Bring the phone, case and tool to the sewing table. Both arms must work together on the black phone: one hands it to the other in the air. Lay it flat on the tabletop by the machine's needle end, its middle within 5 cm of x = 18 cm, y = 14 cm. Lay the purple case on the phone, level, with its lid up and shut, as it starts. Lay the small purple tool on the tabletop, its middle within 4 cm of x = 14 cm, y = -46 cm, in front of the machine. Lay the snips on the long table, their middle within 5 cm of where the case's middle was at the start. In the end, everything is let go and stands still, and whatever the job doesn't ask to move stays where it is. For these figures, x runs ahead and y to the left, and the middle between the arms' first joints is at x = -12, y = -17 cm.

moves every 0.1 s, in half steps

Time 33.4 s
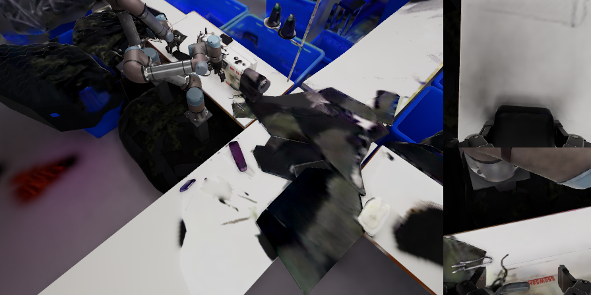C563 R489786536510599505449501586087 L388839662526595480562500579073

L500504500500500500515
L500494500500500500515
L500486500
L500476500
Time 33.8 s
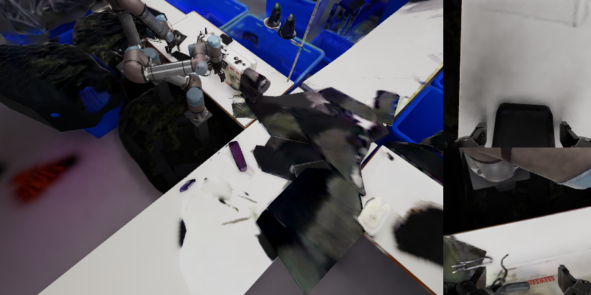C563 R489786536510599505449501586087 L388839662525595480562500579088

L500468503
L502462504
L502460504
L502464504
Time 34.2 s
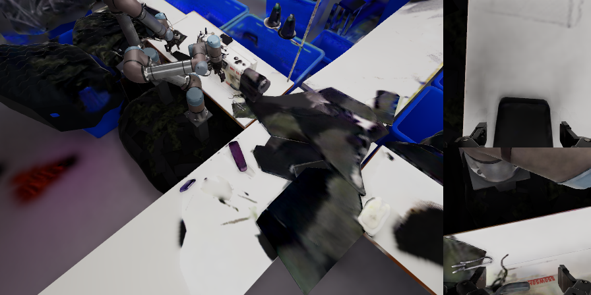C563 R489786536510599505449501586087 L388836662525595480562500579088

L500470503
L500478503
L501486501
L501490501
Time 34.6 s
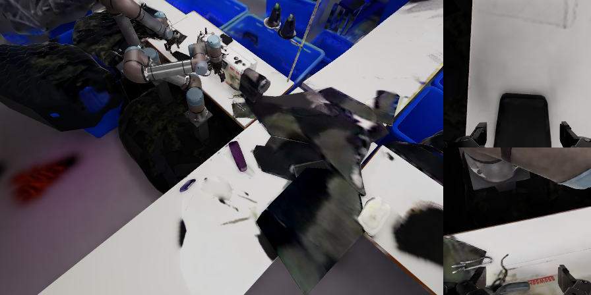C563 R489786536510599505449501586087 L388833662525595480562500579088

L501494501
L503496503
L502496504
L502496504
